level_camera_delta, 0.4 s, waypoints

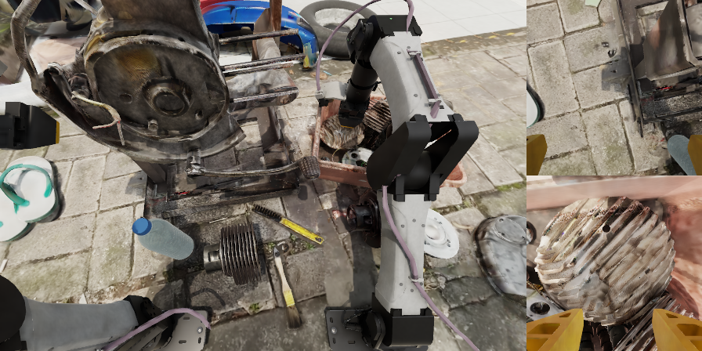R 244 431 461, 12 98 18, 28 -21 94, 45. L -390 252 229, 2 88 48, 100 -2 -2, 94. Camera 565, -1 86 51, 100 1 0

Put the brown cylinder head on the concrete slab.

R500531502497498499499
